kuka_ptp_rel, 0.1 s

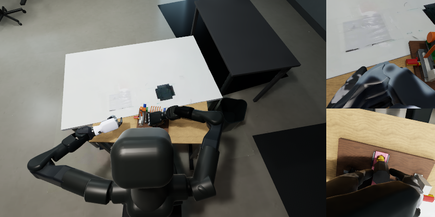R joints -79 -35 88 4 -24 -25 10, 399 -9 89, -5 0 -100, -14 99 1, 25, tips -22 106 164, -24 152 181, -27 98 112, -46 102 113, -63 103 107. L joints -41 75 -60 -14 96 3 32, 430 237 156, 71 -11 -70, -12 -99 3, 46, tips 47 103 159, 50 171 163, 42 111 103, 62 113 95, 77 117 89. Camera -27 -37 1125, 47 -3 -88, -4 -100 2

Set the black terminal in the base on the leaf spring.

R: PTP_REL {A1 -1.04, A2 0.17, A3 2.37, A4 0.64, A5 1.62, A6 0.40, A7 -1.88}
R: GRIP(0.0)
L: GRIP(52.1)
